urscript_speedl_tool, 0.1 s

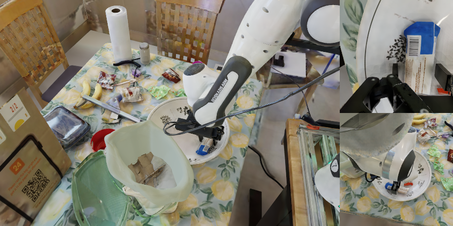R 151 866 593, 22 97 -12, -84 26 48, 58. Camera 902, 0 76 65, 100 0 0

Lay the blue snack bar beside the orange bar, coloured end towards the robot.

speedl(in_tool([0.000, 0.000, 0.000, 0.00, 0.00, 0.00]), a=5)
rq_move(87)
